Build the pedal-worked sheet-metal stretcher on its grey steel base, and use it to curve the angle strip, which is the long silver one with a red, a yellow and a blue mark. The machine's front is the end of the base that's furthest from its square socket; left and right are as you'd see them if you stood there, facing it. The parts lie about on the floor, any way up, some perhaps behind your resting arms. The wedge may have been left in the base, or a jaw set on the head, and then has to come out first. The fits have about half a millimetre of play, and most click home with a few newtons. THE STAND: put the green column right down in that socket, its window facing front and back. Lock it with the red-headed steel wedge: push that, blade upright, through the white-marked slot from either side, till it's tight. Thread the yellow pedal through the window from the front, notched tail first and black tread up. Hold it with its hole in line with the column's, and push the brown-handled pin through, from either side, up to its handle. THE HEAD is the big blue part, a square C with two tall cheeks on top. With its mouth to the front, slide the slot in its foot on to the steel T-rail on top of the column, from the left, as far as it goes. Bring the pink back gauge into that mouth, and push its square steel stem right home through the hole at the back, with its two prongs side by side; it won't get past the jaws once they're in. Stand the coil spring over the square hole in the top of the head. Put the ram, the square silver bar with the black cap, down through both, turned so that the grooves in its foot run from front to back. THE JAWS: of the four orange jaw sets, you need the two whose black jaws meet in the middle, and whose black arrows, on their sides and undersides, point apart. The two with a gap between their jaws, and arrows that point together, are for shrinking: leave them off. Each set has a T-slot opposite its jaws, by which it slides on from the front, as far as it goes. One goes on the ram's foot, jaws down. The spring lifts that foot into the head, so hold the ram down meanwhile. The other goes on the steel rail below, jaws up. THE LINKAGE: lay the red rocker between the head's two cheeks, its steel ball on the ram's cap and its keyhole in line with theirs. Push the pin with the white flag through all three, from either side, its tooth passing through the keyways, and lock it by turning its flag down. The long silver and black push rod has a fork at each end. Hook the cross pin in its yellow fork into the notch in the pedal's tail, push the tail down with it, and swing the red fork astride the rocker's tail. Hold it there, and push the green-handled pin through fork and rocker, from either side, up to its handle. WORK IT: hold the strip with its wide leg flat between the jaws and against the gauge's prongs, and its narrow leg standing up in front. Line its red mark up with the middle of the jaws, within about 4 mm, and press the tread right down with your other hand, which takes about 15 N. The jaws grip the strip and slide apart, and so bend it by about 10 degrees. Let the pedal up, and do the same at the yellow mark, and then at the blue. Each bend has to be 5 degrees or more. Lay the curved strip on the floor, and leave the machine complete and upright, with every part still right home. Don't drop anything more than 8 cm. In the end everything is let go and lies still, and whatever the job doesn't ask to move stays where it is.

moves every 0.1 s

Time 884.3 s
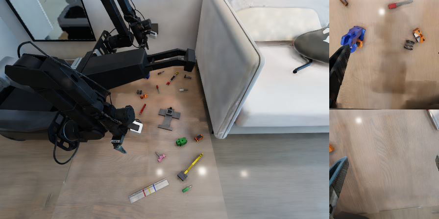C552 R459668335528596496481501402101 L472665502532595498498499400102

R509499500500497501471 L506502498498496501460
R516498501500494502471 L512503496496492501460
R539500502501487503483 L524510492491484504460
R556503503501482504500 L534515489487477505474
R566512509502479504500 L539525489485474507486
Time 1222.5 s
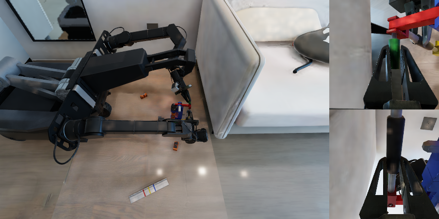C552 R540708409507495600400506507014 L539691413545552427429570506012

L495498489
L495498488498502501490
L495498489497502501490
R499499502 L495498490497502501490
R499499502 L494498490497502500490
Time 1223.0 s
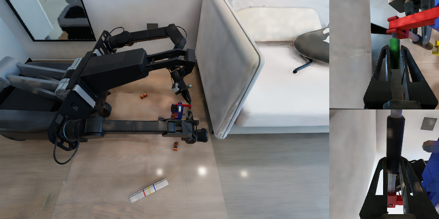C552 R540708409507495600400506507014 L539691413545552427429570506012

R499499502 L494498490497502500490
R498499502 L494498490497502501490
R498499502 L493498490497502501490
R499499502 L494498490497502501490
R499499502 L494498490497502501490
R499499502 L498497495498501500490
R498499502 L501497500499500499490
R498499502 L500497500
R498499502 L498497499
L497499498
L497500498
L498501498
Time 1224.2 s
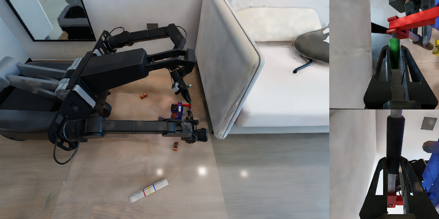C552 R540708410507495600400506507014 L539691413545552427429570506012

L499502497
L500502497
L501502497
L501501497
L502500497
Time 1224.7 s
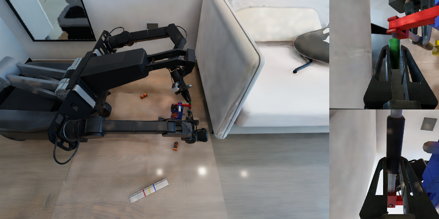C552 R540708409507495600400506507014 L539691413544552427429570507012

L501498497
L501497498
L500498498
L499498498
L499498498
L499499498
L499499498
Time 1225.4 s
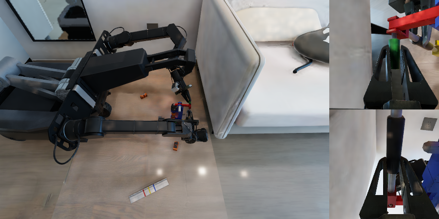C552 R540708410507495600400506507014 L539691413544552427429570507012

L499499498
L499499497
L500499497
L500499497
L500499498
L499499497
L500499498
L499499496499501501490
L497499495
L497498494
L497498492498501500490
L495498490
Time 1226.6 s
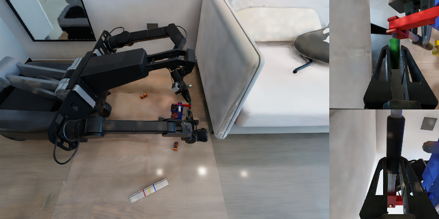C552 R540708409507495600400506507014 L539691413544552427429570507012

L495498490497501501490
L494498489497502501490
L493498488497502501490
L493498487497502501490
L494498487497502501490
L500500500500500500490
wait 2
L499500498
L499500498
L499498498
L499497497498500500490
L498497497
L496497497
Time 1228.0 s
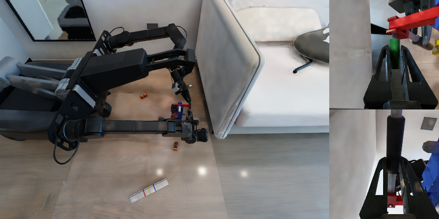C552 R540708409507495600400506507014 L539691413544552427429570507012

L496499497
L496500497
L497501496
L498502496
L499502496
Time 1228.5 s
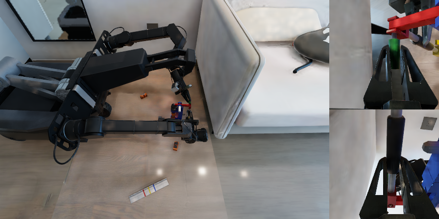C552 R540708410507495600400506507014 L539691413544552427429570507012

L500501496
L501500496
L501499496
L501498497
L500497497
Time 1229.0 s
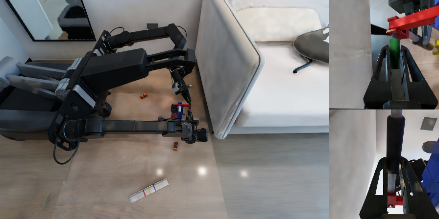C552 R540708409507495600400506507014 L539691413543552427429570507012

L499497497
L498497497
L498498497
L498499497
L498499497
L498499496
L498499496
L498499497
L498499496
L498499496
L498499497
L498499496
L497499495
L496499493498501501490
L496498493
L495498491497502501490
L495498490497502501490
L494497488497502501490
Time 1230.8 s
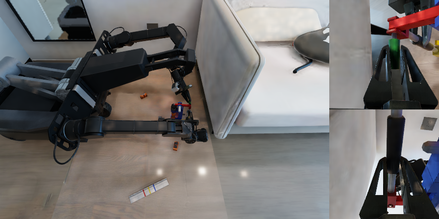C552 R540708409507495600400506507014 L539691413544552427429570507012

L493497488497502501490
L492497486496502501490
L492497485496502501490
L491497484496503501490
L500500500500500500490
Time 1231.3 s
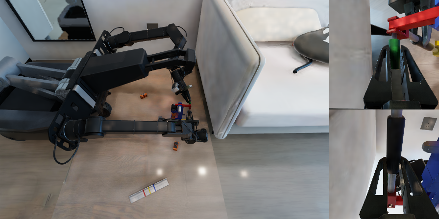C552 R540708409507495600400506507014 L539691412544552427429570507012

L500500500
hold
L498500498
L498500498
L499500499
L500500501
L501500503
L502500505499499499490
L502499507
L502499508
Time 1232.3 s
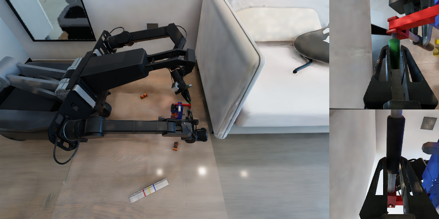C552 R540708410507494600400506507014 L539691413543551426429570507012

R501500498 L501500512
R501501498 L502500516
R502501497 L503500517
R502502496 L503501515
R502502496 L503501512
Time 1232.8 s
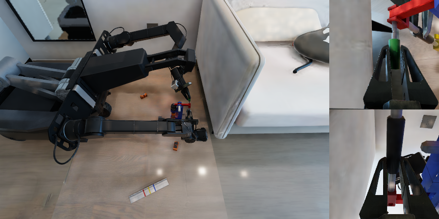C552 R539708410506493600400506507014 L539690418543550425429570507013

R502502498 L503501506
R502502499 L502500503
R501501499 L502500503
L501500503
L502500503
L501500502
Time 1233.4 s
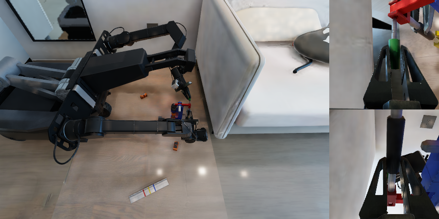C552 R539708410506494600400506507015 L539690419544551426429570506013

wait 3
R502501500500500502490 L501501502
R504500500500500504490 L501501504500499501490
R507499500501500506490 L501501505501498501490
R509499500502500508490 L500500504
R509499500502500507490 L500500502
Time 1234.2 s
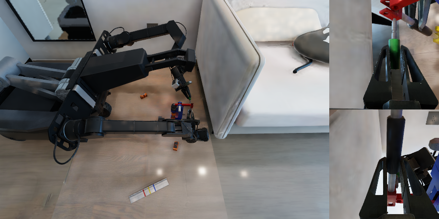C552 R542708410507493600400496507015 L540691421545552427428570506013

R507497500502500506490
R504488500501500503490
R502480500
R502475499
R502472501
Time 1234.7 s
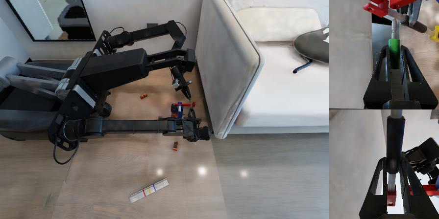C552 R543702410508494600401491507015 L540691421545552427428570506013

R500478501500500500490
R499484500499499501490
R499492498498499501490
R499496498497499502490
R499499497497500502490
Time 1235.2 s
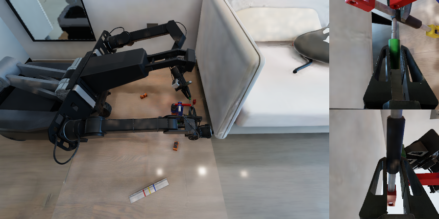C552 R543698409507497600401489507015 L540691421545552427428570506013

R499500497497500502490
R499500496497500502490
R500500496496499502490
R500499497
R502498498
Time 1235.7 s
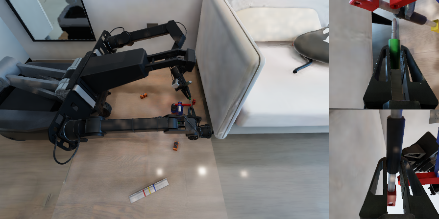C552 R541699409506502600401486506015 L540691421545552427428570506013

R503498499
R502498499
R502498499
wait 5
R500500499
hold
R500501498
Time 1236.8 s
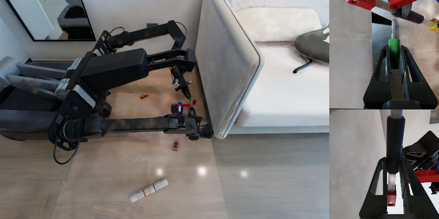C552 R542698408506503600401486507015 L540691421545552427428570506013

hold
R500502499
R500503499
R500504499
R499505500
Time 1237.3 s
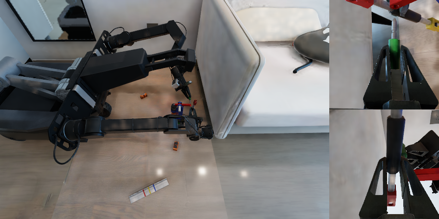C552 R543698407507503600401487507015 L540691421545552427428570506013

R498506501
R498506501
R498506501
R498505501
R498505501
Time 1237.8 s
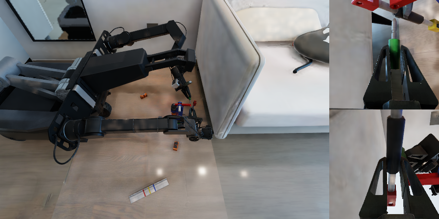C552 R543700407507503600401487507015 L540691421545552427428570506013

R498505501
R498505500
R498505500
R499505500
R499503500
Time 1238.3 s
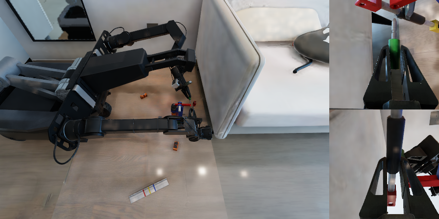C552 R543701408506502600401487507015 L540691421545552427428570506013

R499502500
R499502500
R499503500
R499502500
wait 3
R500502500
R500503500
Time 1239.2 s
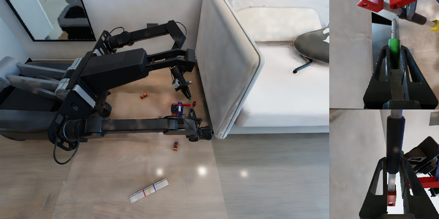C552 R543702408506503600401486507015 L540691421545552427428570506013

R500505501
R501504500
R501503500
R501502500500499500490
R500503500
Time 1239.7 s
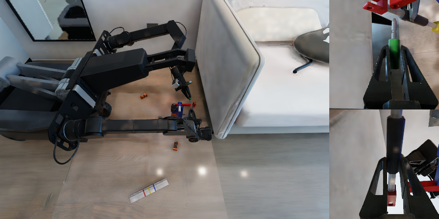C552 R543704408506503600401486506014 L540691421545552427428570506013

R500504500
R500505500
R500505500
R500505500
R500504500
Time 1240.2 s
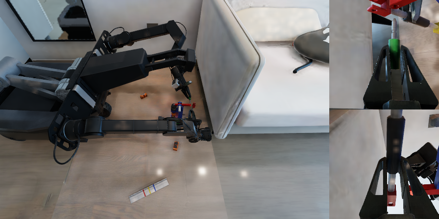C552 R543705408505502600401486506014 L540691421545552427428570506013

R500504500
R500505499
R500505499
R500505500
R500505500
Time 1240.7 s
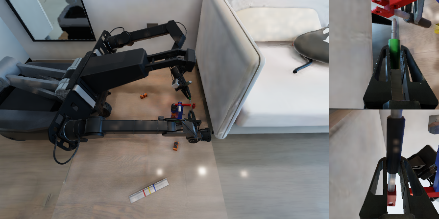C552 R543707408505502600401486506014 L540691421545552427428570506013

R499505500
R499505500
R500505500
R500503500
R500502499
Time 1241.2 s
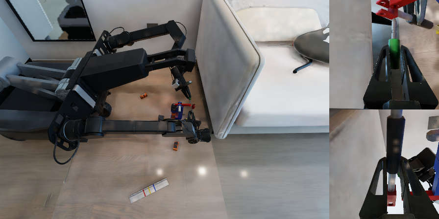C552 R542709408505502600401486506015 L540691421545552427428570506013

hold
hold
R499500500499500499490
R498500501
R498500501498500498490
R498498501
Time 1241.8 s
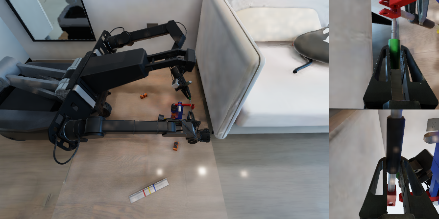C552 R542709408505504600401488506015 L540691421545552427428570506013

R498498502499500497490
R497498502499500497490
R496499502500500496490
R496498501500500496490
R497499501
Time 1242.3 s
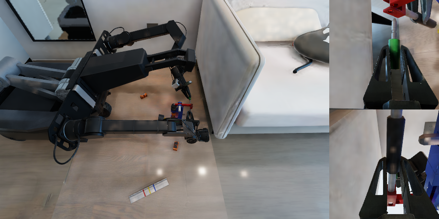C552 R540709408505504600400494506015 L540691421545552427428570506013

R498498501500500497490
R497499501500500496490
R496499501500500496490
R496499501500500496490
R498499501
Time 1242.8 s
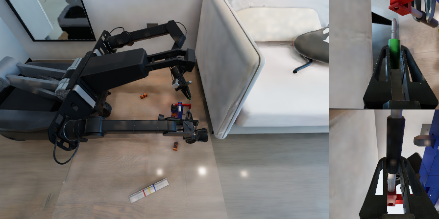C552 R539709408505504600400499505014 L540691421545552427428570506013

R499499501
R500499502
hold
R500499502
hold
R500499500 L499500499
L499500497
R500498500 L499500496
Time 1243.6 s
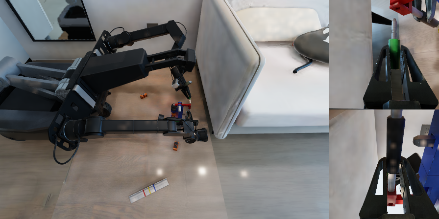C552 R538709408506504600400500506015 L540691421545552428428570506013

R500498500 L499501496
L498500495499500500490
L498501494
L498501495
L498501496
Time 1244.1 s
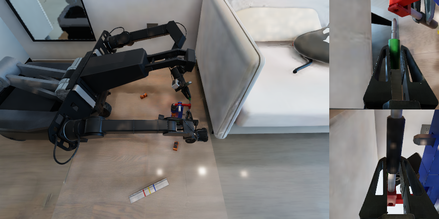C552 R539708408506504600400500506015 L540691420545552427428570505013

L499500497
L499500497
L498500497
L498500497
L499501498
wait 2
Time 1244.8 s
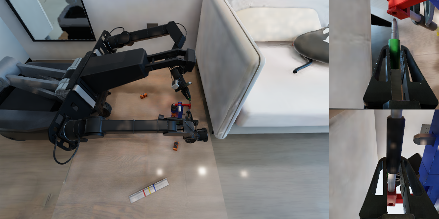C552 R539708408506504600400500506015 L539691419545552427428570505013

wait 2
L499499500
hold
L499499499
L499498499499500499490
L499499497
L498500496
L497501494
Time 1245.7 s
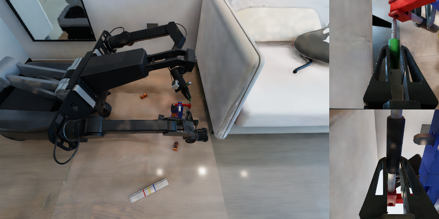C552 R539708408506504600400500506015 L539691418546551427429570504013

L498500494
L499500496
L499500496
L499500496
L499500495
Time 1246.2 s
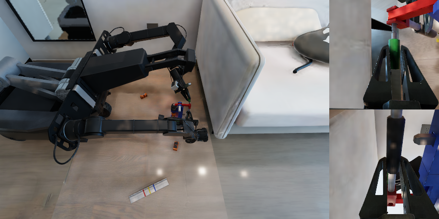C552 R539708408506504600400500506015 L539691416545551427429570504013

L500500494
L499500495
L500500498
hold
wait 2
L499500496500501500490
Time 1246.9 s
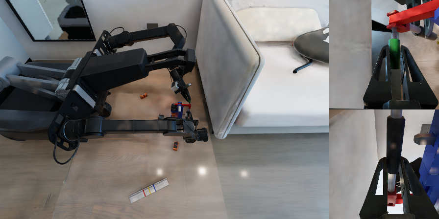C552 R539708408506504600400500506014 L539691415546551427429570504013

L499500493
L498499491499501501490
L498499491
L497499492
L496499491499501500490
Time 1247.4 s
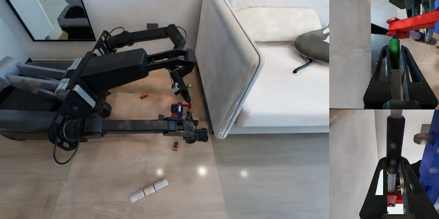C552 R539708408506504600400500506014 L539691412545551427428570504013

L495499491498502500490
L494499490498502501490
L495499492
L495499495
L495499495
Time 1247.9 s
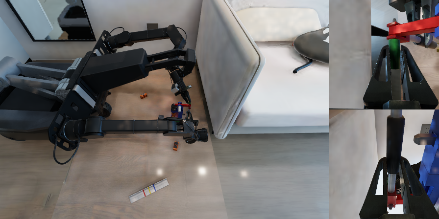C552 R539708408506504600400500506014 L539691411545551427429570504013

L495499495
L495499495
L495499495
L495499495
L495499496
R500501499 L499500498499500500490
R500502497500500501490 L502500501500499500490
R500501497500500501514 L502500501500499500514
R500501497500500501512 L501500501500500500512
R500500498500500501510 L501500501500500500509
R500500498 L503501503
